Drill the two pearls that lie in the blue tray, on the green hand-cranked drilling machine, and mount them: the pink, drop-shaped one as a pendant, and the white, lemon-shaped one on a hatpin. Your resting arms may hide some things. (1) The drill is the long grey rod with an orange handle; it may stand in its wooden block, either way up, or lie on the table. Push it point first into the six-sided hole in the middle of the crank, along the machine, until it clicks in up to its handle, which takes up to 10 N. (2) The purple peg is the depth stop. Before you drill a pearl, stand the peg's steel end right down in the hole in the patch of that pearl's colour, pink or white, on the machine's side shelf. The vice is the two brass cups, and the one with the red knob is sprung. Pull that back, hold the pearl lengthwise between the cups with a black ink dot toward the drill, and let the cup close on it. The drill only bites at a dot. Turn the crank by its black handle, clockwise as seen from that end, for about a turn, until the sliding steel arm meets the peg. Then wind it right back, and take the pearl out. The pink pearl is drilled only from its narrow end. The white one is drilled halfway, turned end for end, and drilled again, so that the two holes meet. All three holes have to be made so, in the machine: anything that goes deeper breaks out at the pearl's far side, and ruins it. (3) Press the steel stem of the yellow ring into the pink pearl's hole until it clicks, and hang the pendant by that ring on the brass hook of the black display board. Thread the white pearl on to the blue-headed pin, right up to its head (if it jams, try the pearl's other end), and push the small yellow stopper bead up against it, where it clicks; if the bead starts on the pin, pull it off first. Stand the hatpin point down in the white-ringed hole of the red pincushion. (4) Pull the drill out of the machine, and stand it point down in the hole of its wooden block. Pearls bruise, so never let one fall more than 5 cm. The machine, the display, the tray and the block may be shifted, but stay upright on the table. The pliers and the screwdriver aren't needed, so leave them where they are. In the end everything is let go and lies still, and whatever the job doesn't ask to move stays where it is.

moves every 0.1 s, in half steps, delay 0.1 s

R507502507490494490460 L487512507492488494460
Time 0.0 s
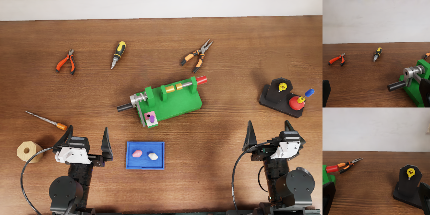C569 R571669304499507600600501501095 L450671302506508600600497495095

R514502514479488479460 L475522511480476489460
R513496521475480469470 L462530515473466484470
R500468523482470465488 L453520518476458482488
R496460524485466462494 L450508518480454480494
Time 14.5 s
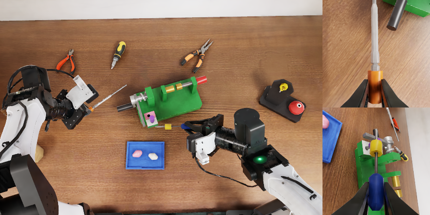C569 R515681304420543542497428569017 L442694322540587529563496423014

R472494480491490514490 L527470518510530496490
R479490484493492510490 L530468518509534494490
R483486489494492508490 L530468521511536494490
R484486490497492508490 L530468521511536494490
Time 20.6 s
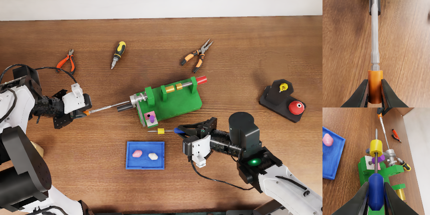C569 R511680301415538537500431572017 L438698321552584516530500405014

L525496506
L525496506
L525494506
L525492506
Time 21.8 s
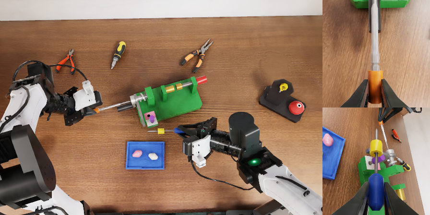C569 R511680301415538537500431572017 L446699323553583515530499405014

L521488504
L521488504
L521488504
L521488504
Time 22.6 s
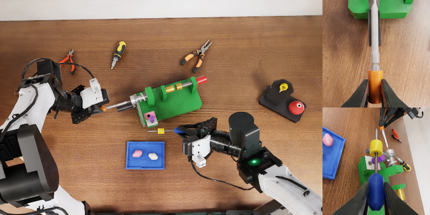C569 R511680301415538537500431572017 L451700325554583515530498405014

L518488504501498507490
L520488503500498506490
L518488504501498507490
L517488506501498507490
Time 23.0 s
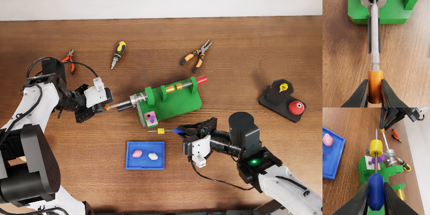C569 R511680301415538537500431572017 L454700325554583515530498405014

L518488504501498507490
L518488504501498507490
L524490507
L523490506
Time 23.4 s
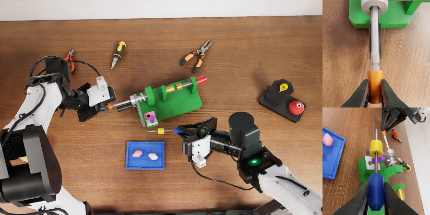C569 R511680301415538537500431572017 L456699326554583515530498405014

L518492504
L521492504
L527492507
L530492507
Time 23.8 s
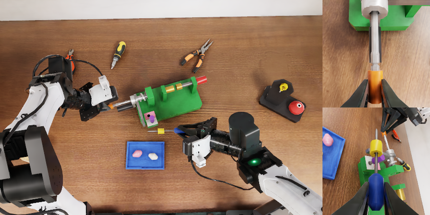C569 R511680301415538537500431572017 L457699327553583515530498405014

L530492507
L528492506
L528492509
L530492507
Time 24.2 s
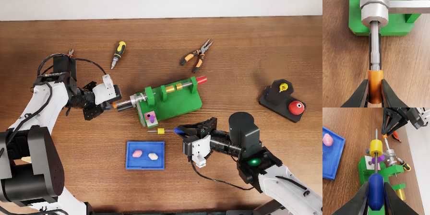C569 R511680301415538537500431572017 L460699327553583515531498405014

L531492509
L531492509
L530494507
L530494507
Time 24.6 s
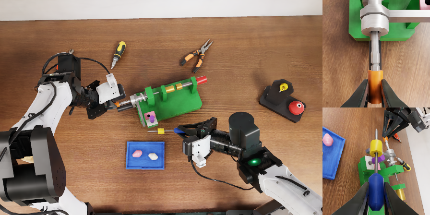C569 R511680301415538537500431572017 L462699328553584516531498405014

L531494509
L527494507
L520494506
L517494506
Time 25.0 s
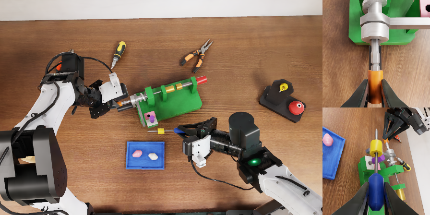C569 R511680301415538537500431572017 L464699329552584516531498405014

L517494506
L517494506
L517494506
L517494506
L517494506
L524494507501502499490
L531496509501502496490
L535496510
L540496511
L544492510500502494490
L549490513501504493490
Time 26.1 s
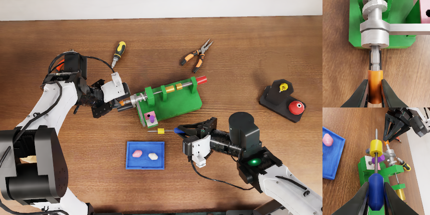C569 R511680301415538537500431572017 L466699329553583516531499405014

L552488513503504492490
L551488512501504490490
L555486513501506490490
L561484513503506489490
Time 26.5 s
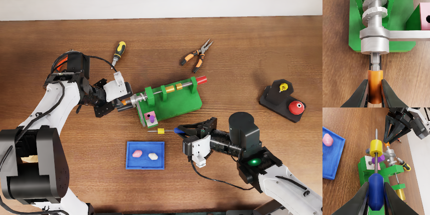C569 R511680301415538537500431572017 L467699330553583516531499405014

L565484514503506489490
L571482514504508487490
L573482514503508486490
L573482514503508486490
L572482516503508486490
L571482514503508486490
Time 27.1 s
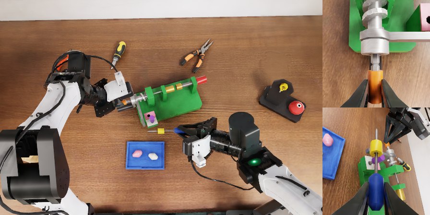C569 R511680301415538537500431572016 L467699330552584516531499405014

L571482514501508484490
L571484514503508483490
L571482514503508483490
L571484514503508483490
L571484514503508483490
L566484513503506483490
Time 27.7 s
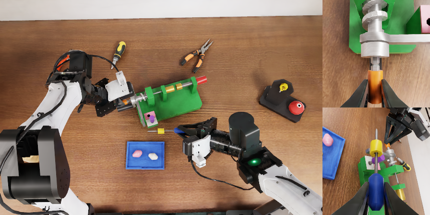C569 R511680301415538537500431572016 L468699330552584516531500405014

L565484512503508483490
L564484510503508483490
L568478512504508482490
L572474510503510480490
L575470510504510479490
L579464509506510477490
L579460509504512476490
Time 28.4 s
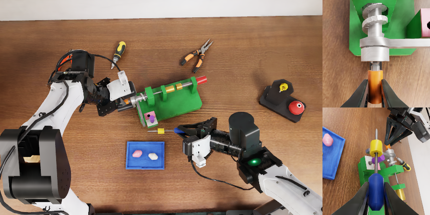C569 R511680301415538537500431572016 L469699330551584516531500405014

L582456506506512475490
L582450506507514473490
L578446502506514472490
L574446503506514472490
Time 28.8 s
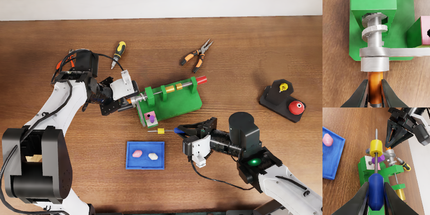C569 R511680301415538537500431572016 L471699331551584517531500405014

L574448503507514473490
L574448503507514473490
L572446502506514472490
L572448502506514472490
L574448503507514473490
L574446503507514473490
L572448502506514472490
L572448502506514472490
L572448502506514472490
L558458502506512477490
L547466502504508482490
L538474502503508486490
L531480503503506489490
L525484503503504492490
L521486501501504493490
L517490503500502494490
L513494501
L507498501500500497490
L504500501500500500490
L504500501
L507500501
L507500501500500500518
L507500501500500500518
L506500500500500500513
L506500500
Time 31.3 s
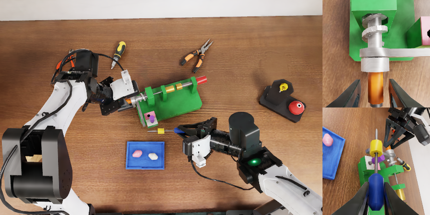C569 R511680301415538537500431572016 L471698331551584517531501405031

hold
hold
hold
hold
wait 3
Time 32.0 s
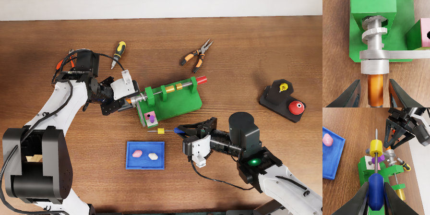C569 R511680301415538537500431572016 L472698331551584517530501405031

hold
L480478483496504499506
L462456464493508496506
L486430449493514490500
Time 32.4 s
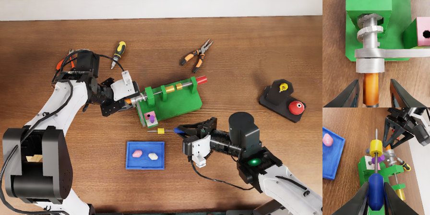C569 R511680301415538537500431572016 L471698329551585513530497405035

L516412439494520486500
L547406420490524482500
L564404428496524479500
L570406439499524479500
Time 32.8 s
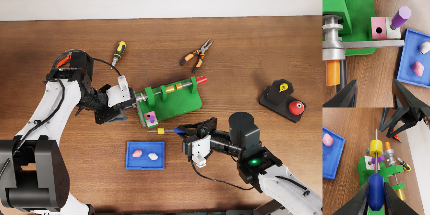C569 R511680301415538537500431572016 L473690316556583498523482404037

L571404441497524477500
L561424462503518480500
L548444480507512484500
L534460489507508487500
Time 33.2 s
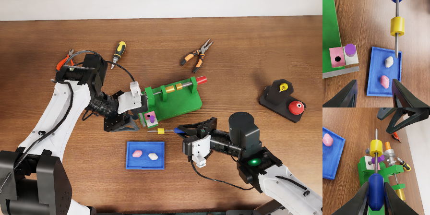C569 R511680301415538537500431572016 L483681306562577485510474404037

L527464490507504490500
L523464492506502492500
L521466490504502493500
L518470490504502493500
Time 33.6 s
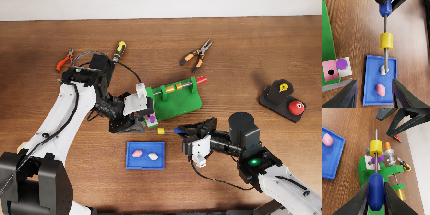C569 R511680301415538537500431572016 L487680304564575483506473404037

L520472492504502493500
L517472492504502493500
L513472493506500494500
L507474496506500494500
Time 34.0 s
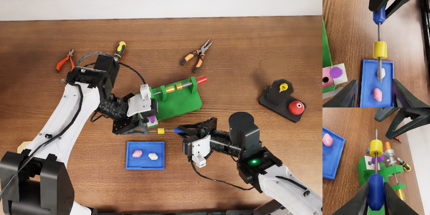C569 R511680301415538537500430572016 L490679303564574481505472404037

L503474497506500494500
L503478497506500494500
L503478497507500496500
L503478497506500497500
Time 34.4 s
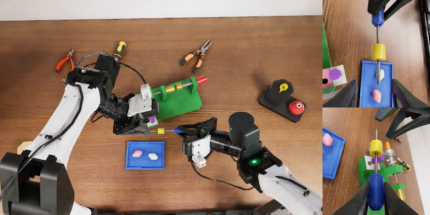C569 R511680301415538537500430572016 L490679303565574481505472404037

L501482499
L501488499
L501494501
L501494501
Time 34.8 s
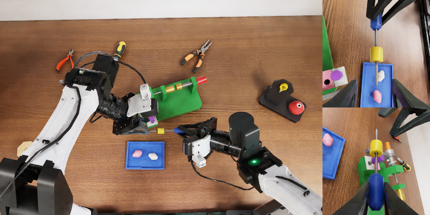C569 R511680301415538537500430572016 L491677303566574483504474404037

L501496501
L501496501
L500496503
L500496503
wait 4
L514510497
L525516494
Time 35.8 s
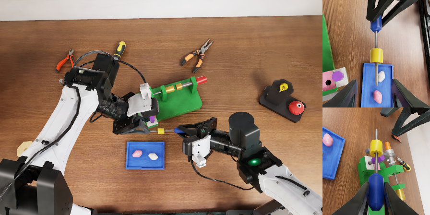C569 R511680301415538537500430572016 L491676303566574483504474403037

L531522492500500503500
L521524487496500504500
L513526487493498504500
L509528492494498506500
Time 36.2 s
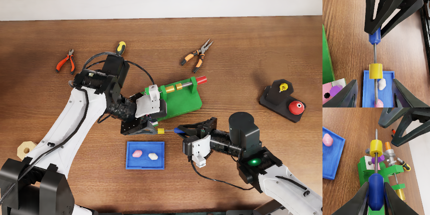C569 R511680301415538537500430572016 L496677303566574484503476403037

L509528492496498504500
L510530490496498504500
L507530490494498506500
L504528490494498506500
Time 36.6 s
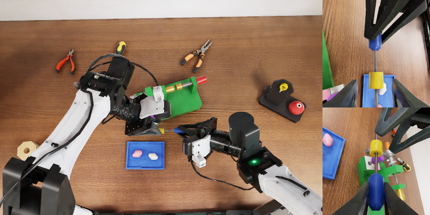C569 R511680301415538537500430572016 L499678302566573484503476403037

L503526492496498504500
L501526493496498504500
L499524493496498504500
L496522493496500504500
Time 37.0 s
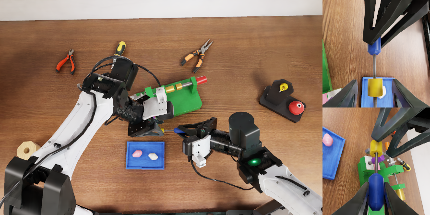C569 R511680301415538537500430572016 L500679302566573484503476403037

L494522494496500504500
L494522494496500504500
L496522493496500504500
L494520494
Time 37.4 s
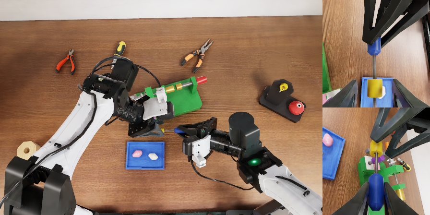C569 R511680301415538537500430572016 L500679302566573484504475403037

L497516497
L497510500
L499508501
L500506500
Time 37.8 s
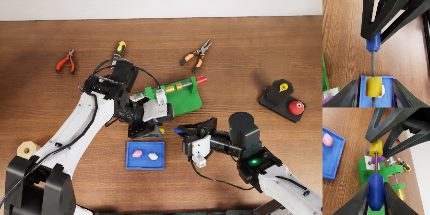C569 R511680301415538537500430572016 L500681301565574483504475403037

L500506500
hold
hold
hold
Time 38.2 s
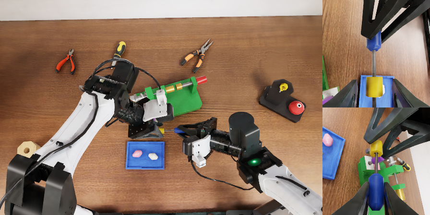C569 R511680301415538537500430572016 L500681301565574483504474404037

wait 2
L500500500500500500495
L500500500500500500495
L500500500500500500495
L500500500500500500495
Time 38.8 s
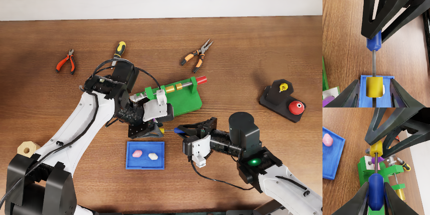C569 R511680301415538537500430572016 L500681301565574483504474404032

L500500500500500500495
L500500500500500500495
L500500500500500500495
L500500500500500500495
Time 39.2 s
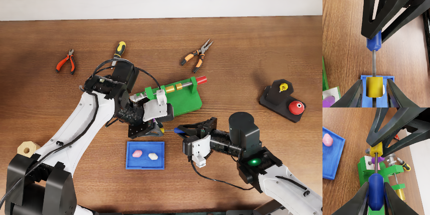C569 R511680301415538537500430572016 L500681301565574483504474404025

L500500500500500500495
L500500500500500500495
L500500500500500500495
L500500500500500500495
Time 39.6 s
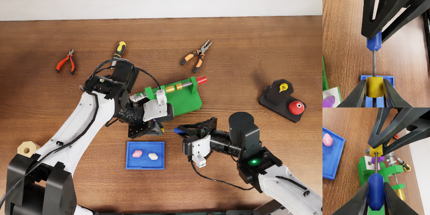C569 R511680301415538537500430572016 L500681301565574483504474403018

L500498497500500500495
L500498497500500500495
L500500497500500500495
L500500497500500500508
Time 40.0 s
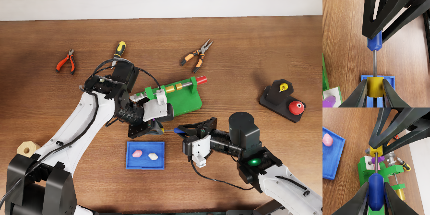C569 R511680301415538537500430572016 L500682301565574483504474403017

L500500497
L500498497
L500498497
L490498499
L482498499
L473498498
L469498497
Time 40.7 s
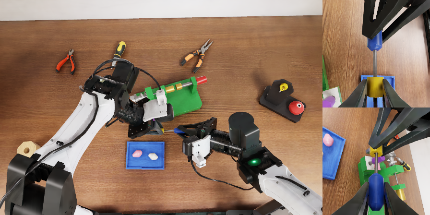C569 R511680301415538536499431572016 L500682301565574483504474404017

L462498501
R503500503 L459498501
R504500504 L458500503
R503500503 L458500503506500503500
